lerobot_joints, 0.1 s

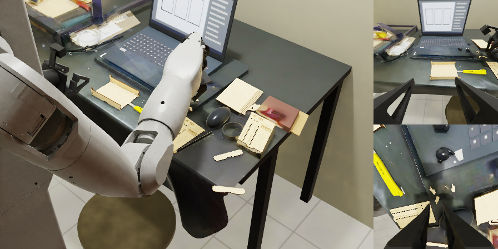R joints -28 -3 24 71 73 -43 93, 642 -23 55, 3 13 -99, 94 -34 -1, 27. L joints -32 4 3 -125 5 27 0, 437 262 130, 92 3 -40, 3 -100 -1, 89. Camera -237 -768 1025, 55 48 -68, 65 -76 -1
{"right_j1.pos": -28.4, "right_j2.pos": -2.7, "right_j3.pos": 24.0, "right_j4.pos": 71.2, "right_j5.pos": 72.8, "right_j6.pos": -42.7, "right_j7.pos": 92.5, "right_grip.pos": 30, "left_j1.pos": -31.6, "left_j2.pos": 3.8, "left_j3.pos": 3.4, "left_j4.pos": -125.4, "left_j5.pos": 4.6, "left_j6.pos": 27.2, "left_j7.pos": -0.5, "left_grip.pos": 99}

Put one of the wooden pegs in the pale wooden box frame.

{"right_j1.pos": -28.5, "right_j2.pos": -2.6, "right_j3.pos": 24.0, "right_j4.pos": 70.4, "right_j5.pos": 72.8, "right_j6.pos": -42.5, "right_j7.pos": 92.2, "right_grip.pos": 30, "left_j1.pos": -31.6, "left_j2.pos": 3.8, "left_j3.pos": 3.4, "left_j4.pos": -125.4, "left_j5.pos": 4.6, "left_j6.pos": 27.2, "left_j7.pos": -0.5, "left_grip.pos": 99}
